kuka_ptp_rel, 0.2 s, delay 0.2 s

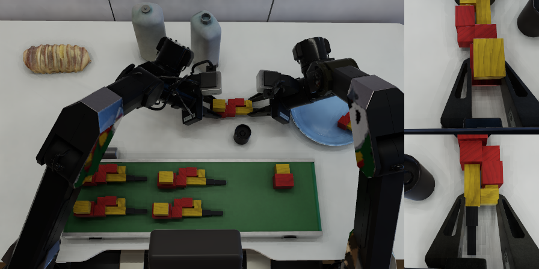R joints 10 133 -87 32 46 -70, 389 -133 22, 2 74 -67, 100 -3 -1, 31. L joints -34 142 -106 23 -41 44, 382 -47 21, -2 -76 -65, -100 1 1, 28. Camera 1 2 865, 35 -2 -94, 0 -100 2

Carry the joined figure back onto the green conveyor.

R: PTP_REL {A1 -0.10, A2 -3.06, A3 0.96, A4 2.12, A5 -0.01, A6 -0.15}
R: GRIP(0.0)
L: PTP_REL {A1 -1.02, A2 -2.44, A3 0.57, A4 1.13, A5 0.56, A6 -1.16}
L: GRIP(0.0)
